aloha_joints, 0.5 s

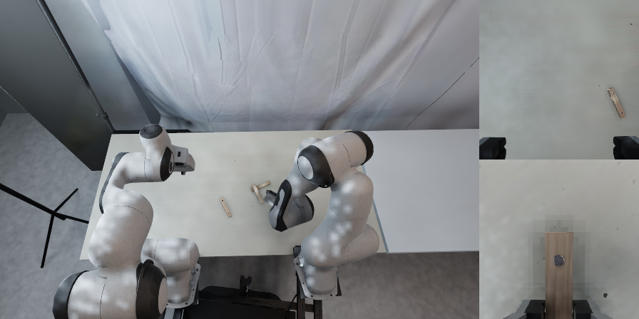R joints 10 23 14 -172 6 192 100, 230 -183 36, -8 5 -100, -62 -78 1, 19. L joints -1 -38 0 -160 0 121 46, 326 290 326, -1 0 -100, -3 -100 0, 78. Camera -163 42 1281, 49 -3 -87, -5 -100 0
[-0.017, -0.663, 0.000, -2.784, -0.006, 2.105, 0.797, 1.00, 0.171, 0.410, 0.237, -3.002, 0.102, 3.348, 1.750, 0.24]

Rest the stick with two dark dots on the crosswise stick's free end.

[-0.017, -0.663, 0.000, -2.784, -0.006, 2.105, 0.797, 1.00, 0.299, 0.346, 0.078, -2.839, -0.096, 3.154, 1.364, 0.00]
